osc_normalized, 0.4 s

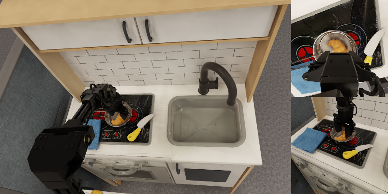R 325 35 108, 2 0 -100, -28 -96 0, 43. Camera 1 -237 808, 48 23 -85, 13 -97 -19

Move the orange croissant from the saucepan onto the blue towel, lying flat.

[-0.001, 0.002, -0.107, 0.000, 0.003, 0.000, -0.42]
